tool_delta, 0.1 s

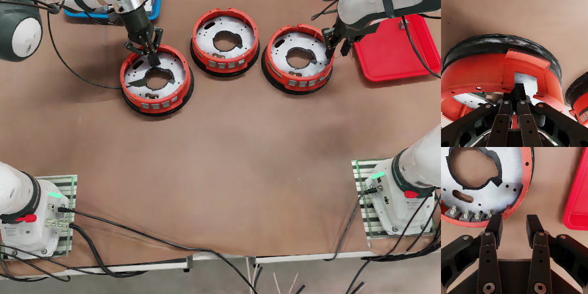R 346 957 650, 0 99 -10, 98 2 21, 34. L -218 1038 671, 26 87 -43, 83 2 55, 0. Camera 1085, 0 94 34, 100 0 0

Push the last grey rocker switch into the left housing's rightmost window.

R516550498498502500501 L511493527499501500499
